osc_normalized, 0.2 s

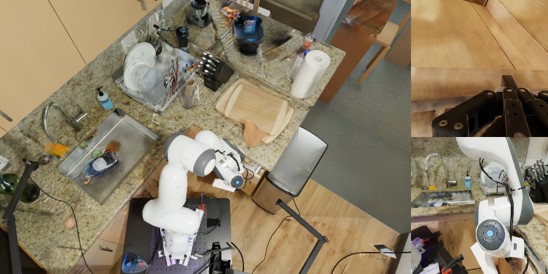R 379 -244 69, 56 18 -81, 19 92 35, 0. Camera -203 -154 1617, 45 0 -89, 0 -100 0

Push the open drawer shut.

[0.131, -0.089, 0.000, -0.086, -0.041, -0.055, 0.99]
